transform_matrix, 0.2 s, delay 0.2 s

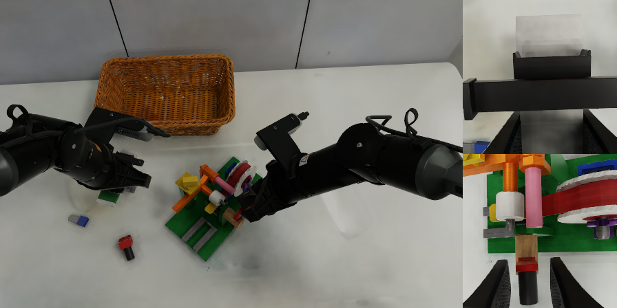R 251 -39 126, 15 59 -79, 66 -66 -36, 24. L 318 194 100, 25 -8 -96, -33 -95 0, 32. Camera -1 15 684, 52 -4 -85, -9 -100 0
right matrix: 0.736 0.660 0.155 0.251 0.465 -0.658 0.593 -0.039 0.493 -0.364 -0.790 0.126; gripper: 0.024
left matrix: 0.911 -0.326 0.253 0.318 -0.315 -0.945 -0.083 0.194 0.266 -0.004 -0.964 0.100; gripper: 0.032

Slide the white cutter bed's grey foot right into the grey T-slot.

right matrix: 0.661 0.712 0.237 0.261 0.473 -0.641 0.605 -0.056 0.583 -0.288 -0.760 0.169
left matrix: 0.872 -0.430 0.235 0.259 -0.416 -0.903 -0.108 0.176 0.258 -0.004 -0.966 0.116; gripper: 0.000
